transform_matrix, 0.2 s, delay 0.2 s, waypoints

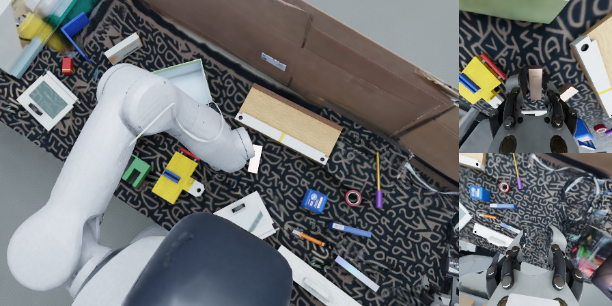R 331 -446 236, 50 18 -85, 34 -94 0, 41. L 370 159 40, 14 21 -97, 82 -57 -1, 26. Camera 185 14 1272, 14 9 -99, 53 -85 0
right matrix: 0.799 0.340 0.496 0.331 0.291 -0.940 0.176 -0.446 0.527 0.004 -0.850 0.236; gripper: 0.041
left matrix: 0.553 0.822 0.140 0.370 0.793 -0.570 0.214 0.159 0.256 -0.007 -0.967 0.040; gripper: 0.026

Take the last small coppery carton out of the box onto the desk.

right matrix: 0.799 0.340 0.495 0.331 0.291 -0.940 0.176 -0.446 0.526 0.003 -0.851 0.236; gripper: 0.040
left matrix: 0.556 0.820 0.137 0.369 0.792 -0.572 0.214 0.159 0.254 -0.011 -0.967 0.015; gripper: 0.000
